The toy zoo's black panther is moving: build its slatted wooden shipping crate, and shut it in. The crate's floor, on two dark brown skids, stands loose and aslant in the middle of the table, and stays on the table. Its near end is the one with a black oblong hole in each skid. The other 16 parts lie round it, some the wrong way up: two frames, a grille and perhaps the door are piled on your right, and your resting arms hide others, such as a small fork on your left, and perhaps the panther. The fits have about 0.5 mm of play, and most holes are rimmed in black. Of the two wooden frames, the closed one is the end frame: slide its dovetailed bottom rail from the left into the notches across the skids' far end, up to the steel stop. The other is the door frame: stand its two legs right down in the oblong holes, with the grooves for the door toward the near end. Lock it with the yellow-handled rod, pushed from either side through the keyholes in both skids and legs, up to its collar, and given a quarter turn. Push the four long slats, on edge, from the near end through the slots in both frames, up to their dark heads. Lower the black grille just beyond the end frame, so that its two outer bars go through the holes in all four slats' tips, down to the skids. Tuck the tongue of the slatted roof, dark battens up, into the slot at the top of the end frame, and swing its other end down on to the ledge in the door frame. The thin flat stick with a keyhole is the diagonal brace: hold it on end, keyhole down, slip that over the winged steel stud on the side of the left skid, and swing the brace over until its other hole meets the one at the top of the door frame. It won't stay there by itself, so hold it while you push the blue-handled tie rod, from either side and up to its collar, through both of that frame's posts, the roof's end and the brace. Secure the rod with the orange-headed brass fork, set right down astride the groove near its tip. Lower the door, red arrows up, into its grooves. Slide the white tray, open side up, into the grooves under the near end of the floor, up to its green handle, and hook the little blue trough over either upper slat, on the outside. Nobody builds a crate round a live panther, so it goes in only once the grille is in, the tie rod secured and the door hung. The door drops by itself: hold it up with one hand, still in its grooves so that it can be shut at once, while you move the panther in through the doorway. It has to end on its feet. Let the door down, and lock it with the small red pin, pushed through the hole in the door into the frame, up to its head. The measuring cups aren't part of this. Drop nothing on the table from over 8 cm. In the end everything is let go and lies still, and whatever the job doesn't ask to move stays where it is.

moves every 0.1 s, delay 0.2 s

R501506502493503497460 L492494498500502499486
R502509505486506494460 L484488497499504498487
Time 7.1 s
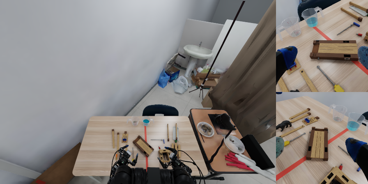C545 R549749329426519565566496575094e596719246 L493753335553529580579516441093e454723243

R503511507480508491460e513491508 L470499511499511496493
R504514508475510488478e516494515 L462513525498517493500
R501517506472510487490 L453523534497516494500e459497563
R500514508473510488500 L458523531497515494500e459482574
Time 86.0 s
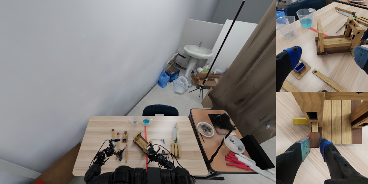C545 R526795340455577545570500571013e587738281 L470760349578521559560500420079e435716276

R496500504
R495500505
R495500505
R498500502
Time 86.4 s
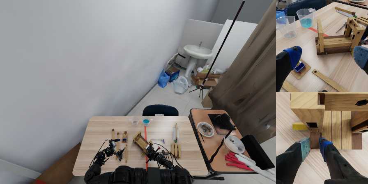C545 R524795342455577545570500571013e585739282 L470760349578521559560500420079e435716276

R500500500
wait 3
R500500500500500500514
R500500500500500500511
R500500500500500500508
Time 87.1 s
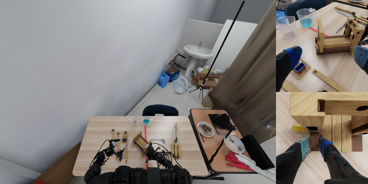C545 R523795342455577545570500571015e584739283 L470760349578521559560500420079e435716276

hold
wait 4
R506490494
R511480489
R514474486
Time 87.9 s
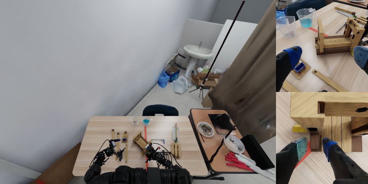C545 R523793342455577545570499572023e586738282 L470760349578521559560500420079e435716276

R514472487
R508482493
R504493498
R502500498
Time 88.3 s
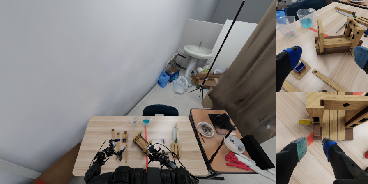C545 R528784338454576546569499572023e591735279 L470760349578521559560500420079e435716276

R503501498
R502501499
R502501499
R502501499
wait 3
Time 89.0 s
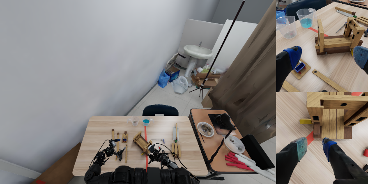C545 R528784337455577545570499571023e593734279 L470760349578521559560500420079e435716276

hold
R508492504500503500508
R516485508501506500508
R535490519502514500500
R549500524502519501500
R559506528503522500500
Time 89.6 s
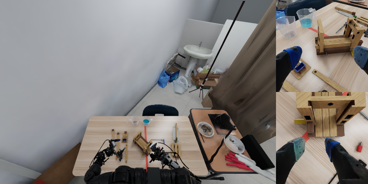C545 R535780341459576550577500564031e595733277 L470760349578521559560500420079e435716276

R561510528502523500500
R560510528502523500500
R561510528502523500500
R561510528502523500500
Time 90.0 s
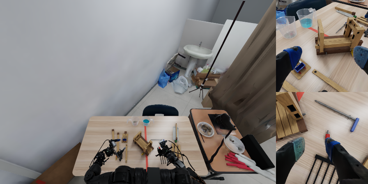C545 R558782352476574563593499537031e598730275 L470760349578521559560500420079e435716276

R561509529502523500500e491508505
R560508530503523501500e489510510
R557508530504523502500
R553511528503521501500
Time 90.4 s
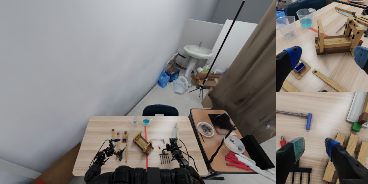C545 R583786363497572569600499505031e596731277 L470760349578521559560500420079e435716276

R547512528502519501500
R529516522501511501500
R513518518501505501500
R503513509
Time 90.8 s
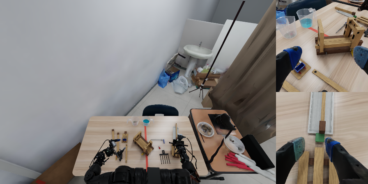C545 R602791373514569570598500480031e592734285 L470760349578521559560500420079e435716276

R498505503
R497500502
R497500502
R497500502
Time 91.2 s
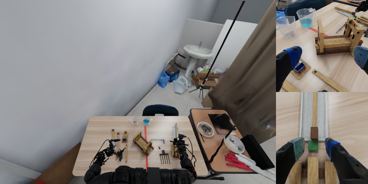C545 R603794375515570570598501478031e590734290 L470760349578521559560500420079e435716276

R497500502
R497500502
R498500501
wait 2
R500505503
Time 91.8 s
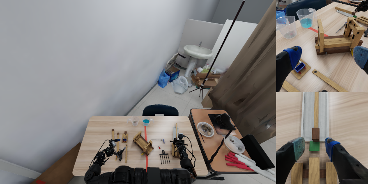C545 R603794375515570570598501479031e589735291 L470760349578521559560500420079e435716276

R501509505
R501511504
R502509503
R501505502
R501504502
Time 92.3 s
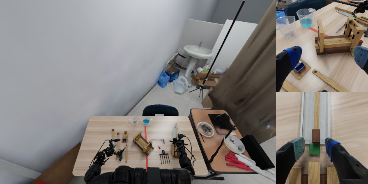C545 R603798377514569570598501479031e587735294 L470760349578521559560500420079e435716276

R501505503
R501507503
R502507503
R501505501
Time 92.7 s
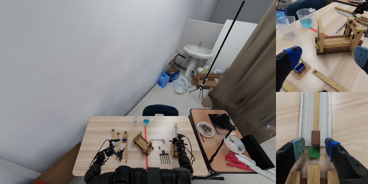C545 R603799378514569571598501479031e586734297 L470760349578521559560500420079e435716276

R501502500499500500469
R501500500499499500469
R501500500500500500484
R501500500500500499488
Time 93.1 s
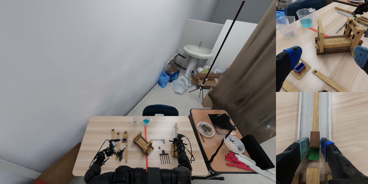C545 R603800379514570570598501480013e584734299 L470760349578521559560500420079e435716276

R501500499500500499488
R501500499500500500488
hold
hold
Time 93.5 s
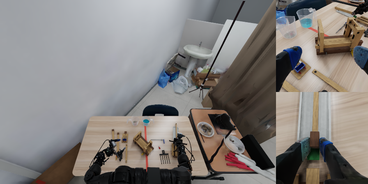C545 R603801379514570570598500480013e586734297 L470760349578521559560500420079e435716276

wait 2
R499487498
R497474496500499500490
R488472479502491500490
R477477462503484500490
R471489447500480500490
R469491447501479500490
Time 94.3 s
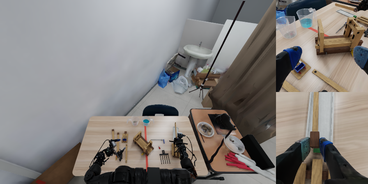C545 R598792371506569572600500491013e592733285 L470760349578521559560500420079e435716276

R469492448502479501490
R469493446501479501490
R470493446501480500490
R469493446501480500490
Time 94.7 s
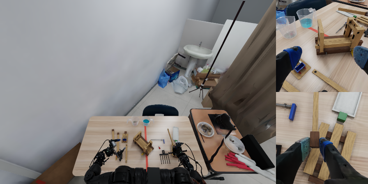C545 R585789349484568572598501520013e601725267 L470760349578521559560500420079e435716276

R468493446501479500490
R469493446501479500490
R470493446501480501490e507476485
R469495446500480501490e505479488
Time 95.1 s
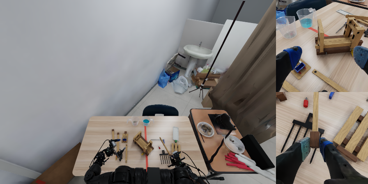C545 R573786328464566566588500547013e606715258 L470760349578521559560500420079e435716276

R470497455500482500490
R470498463501484500490
R475503483500490501490
R481507501499496501490
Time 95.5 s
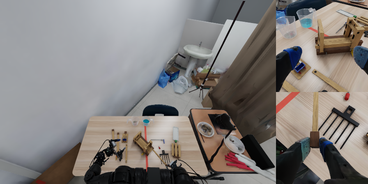C545 R561785310448566555572499569013e607709255 L470760349578521559560500420079e435716276

R490504509
R496501504
hold
hold
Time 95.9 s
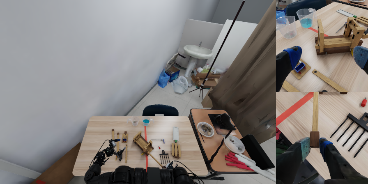C545 R556786310446565553570500572013e606712255 L470760349578521559560500420079e435716276

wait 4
R499499502
R497499504
R497499504
R496498504
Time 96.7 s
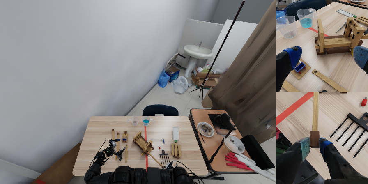C545 R556786311446566552570500572013e606712255 L470760349578521559560500420079e435716276

R496498503
R496498503
R497499502
R496499502
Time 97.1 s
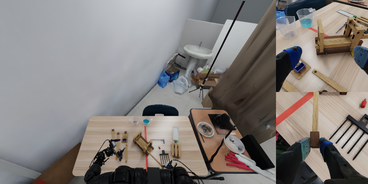C545 R555786312446566553570500572013e606713255 L470760349578521559560500420079e435716276

R497499502
R498499501
hold
hold
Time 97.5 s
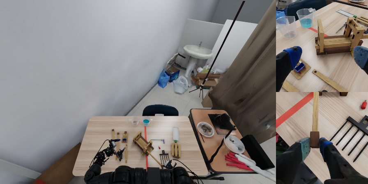C545 R554786312446566553570500572013e605714255 L470760349578521559560500420079e435716276

R496500503
R493502506
R489502510
R487501512
R485500514
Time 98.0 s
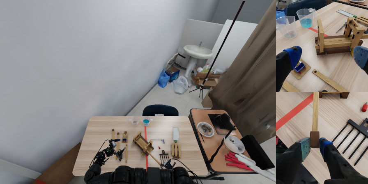C545 R551787315446565553570500571013e604717256 L470760349578521559560500420079e435716276

R484500515
R483499516
R484499516
R484499516
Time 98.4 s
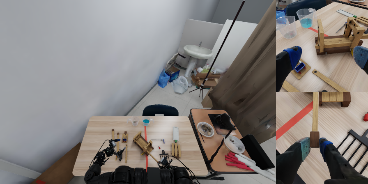C545 R545787321446566552570500571013e601723257 L470760349578521559560500420079e435716276

R483499516
R483499516
R483499516
R490499510
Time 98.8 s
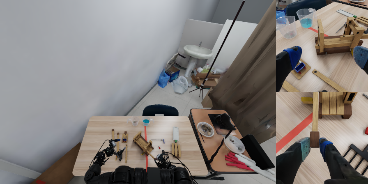C545 R539787327446566552570500571013e597728260 L470760349578521559560500420079e435716276

R492500509
R490500510
R489499510
R494500506
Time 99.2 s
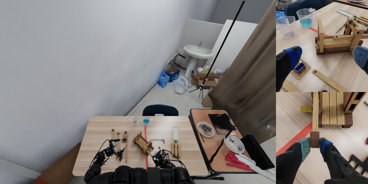C545 R534787331446566552570500572013e593732263 L470760349578521559560500420079e435716276

R495500505
R495500505
R495500506
R495500506
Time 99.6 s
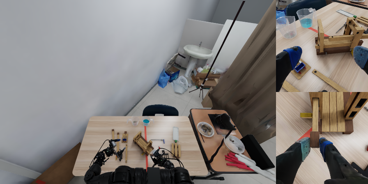C545 R532786333446566552570500572013e591734265 L470760349578521559560500420079e435716276

R495500506
R495500505
R497500503
hold
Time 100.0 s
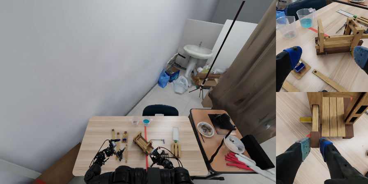C545 R530786336446566552570500572013e590736267 L470760349578521559560500420079e435716276

hold
hold
R500500500500501499490
hold
R500500500499501499490
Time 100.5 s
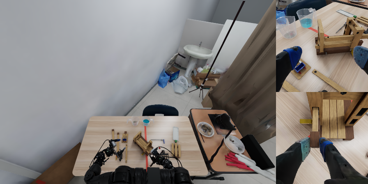C545 R530786336446566553570500571013e589736267 L470760349578521559560500420079e435716276

R500500500
hold
hold
hold
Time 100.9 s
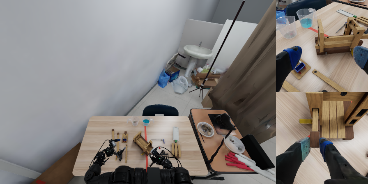C545 R530787336447566553570500571013e589736267 L470760349578521559560500420079e435716276

hold
R499500501
R498500502
R498500503
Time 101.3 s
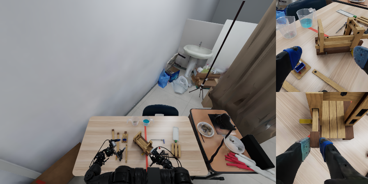C545 R530787336447567553571500571013e588736267 L470760349578521559560500420079e435716276

R497499503
R497498503
R497499503
R496500504
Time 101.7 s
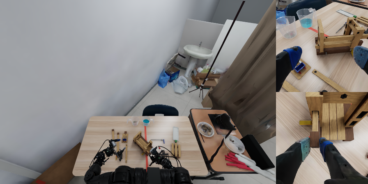C545 R529786337448567552571500571013e588737268 L470760349578521559560500420079e435716276

R494500505
R495500505
R496500505
R495500505
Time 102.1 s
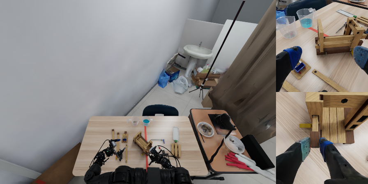C545 R527786338448567552571500571013e586738269 L470760349578521559560500420079e435716276

R495500505
R495500505
R495499506
R495499505
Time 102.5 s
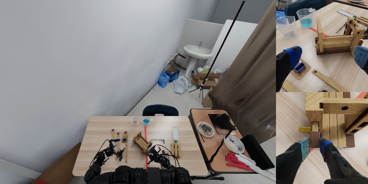C545 R525786340448567552571500571013e585739271 L470760349578521559560500420079e435716276

R495500505
R494500506
R495500505
R497500503
